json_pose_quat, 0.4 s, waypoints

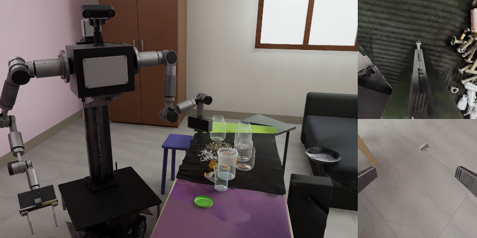R 393 -394 -48, 77 2 -64, 1 -100 -1, 92. L 103 596 17, 0 0 -100, 91 41 0, 2. Base. Camera 1652 -445 860, -82 47 -34, 50 87 0
{"right": {"position": [0.393, -0.394, -0.048], "rotation": [0.009, -0.904, -0.001, -0.427], "gripper": 0.092}, "left": {"position": [0.103, 0.596, 0.017], "rotation": [0.001, 0.544, 0.839, 0.001], "gripper": 0.002}, "base": [0.000, 0.000, 0.000]}

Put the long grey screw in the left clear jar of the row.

{"left": {"position": [0.159, 0.685, 0.134], "rotation": [-0.001, 0.546, 0.838, 0.002], "gripper": 0.000}}
